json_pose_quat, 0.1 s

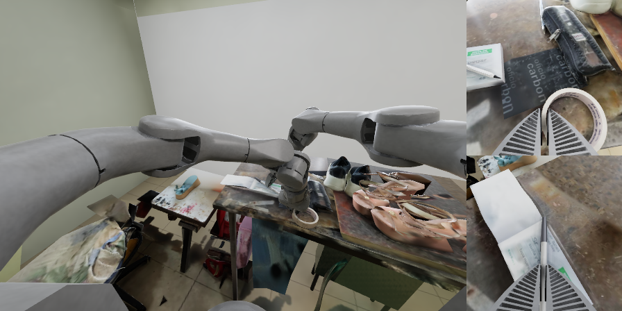R 475 -154 31, 30 23 -93, 60 -80 -1, 6. L 305 -233 23, 41 -28 -87, -56 -83 0, 9. Base. Camera -225 23 551, 89 0 -46, 0 -100 0
{"right": {"position": [0.475, -0.154, 0.031], "rotation": [0.064, -0.931, -0.311, -0.182], "gripper": 0.006}, "left": {"position": [0.305, -0.233, 0.023], "rotation": [0.077, 0.925, -0.280, 0.246], "gripper": 0.009}, "base": [0.000, 0.000, 0.000]}

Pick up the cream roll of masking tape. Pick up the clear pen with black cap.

{"right": {"rotation": [0.064, -0.931, -0.311, -0.181], "gripper": 0.000}, "left": {"position": [0.306, -0.232, 0.022], "rotation": [0.075, 0.925, -0.281, 0.246], "gripper": 0.000}}
